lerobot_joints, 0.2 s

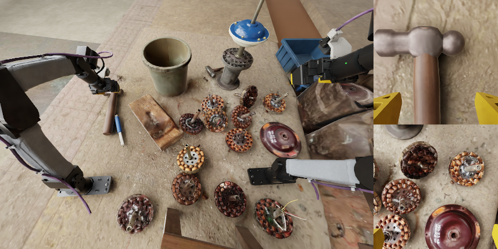R joints -12 78 98 -83 -5 -12, 277 -445 315, 46 -1 -89, 1 -100 1, 93. L joints -4 116 89 -45 0 -9, 456 369 83, 32 -1 -95, 8 -100 4, 64. Camera -33 -5 617, 45 -5 -89, -5 -100 3
{"right_j1.pos": -12.2, "right_j2.pos": 77.8, "right_j3.pos": 97.9, "right_j4.pos": -83.3, "right_j5.pos": -5.3, "right_j6.pos": -12.1, "right_grip.pos": 100, "left_j1.pos": -4.0, "left_j2.pos": 116.2, "left_j3.pos": 89.2, "left_j4.pos": -44.7, "left_j5.pos": -0.4, "left_j6.pos": -9.0, "left_grip.pos": 69}

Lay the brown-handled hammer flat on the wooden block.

{"right_j1.pos": -12.2, "right_j2.pos": 77.8, "right_j3.pos": 97.9, "right_j4.pos": -83.3, "right_j5.pos": -5.3, "right_j6.pos": -12.1, "right_grip.pos": 100, "left_j1.pos": -3.9, "left_j2.pos": 116.4, "left_j3.pos": 86.9, "left_j4.pos": -45.1, "left_j5.pos": -2.2, "left_j6.pos": -8.3, "left_grip.pos": 70}
